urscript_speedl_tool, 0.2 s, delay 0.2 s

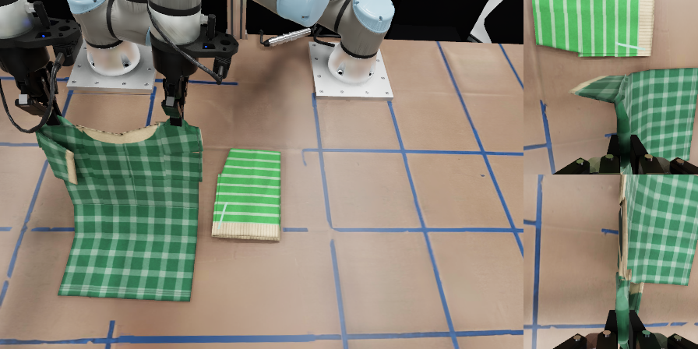R -356 541 420, 1 98 -21, 12 -21 -97, 12. L -127 540 430, -10 97 -20, -3 -21 -98, 11. Camera 810, 6 86 50, 100 -7 0

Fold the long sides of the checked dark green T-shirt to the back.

speedl(in_tool([0.007, -0.056, 0.020, 0.13, 0.01, -0.07]), a=5) # right
rq_move(255) # right
speedl(in_tool([-0.006, -0.053, 0.021, 0.15, 0.07, 0.04]), a=5) # left
rq_move(255) # left
